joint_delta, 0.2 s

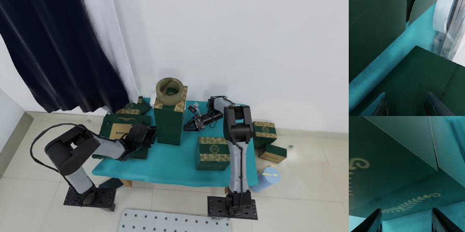R joints 9 141 101 -74 -66 -68, 363 -97 43, -31 88 -37, 71 -4 -70, 44. L joints -41 99 31 35 -9 -111, 329 64 46, 73 -42 -54, 58 -4 81, 34. Camera -131 -46 909, 54 2 -84, 7 -100 2

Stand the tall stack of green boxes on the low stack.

R507481499512490509499 L482505509491489490499
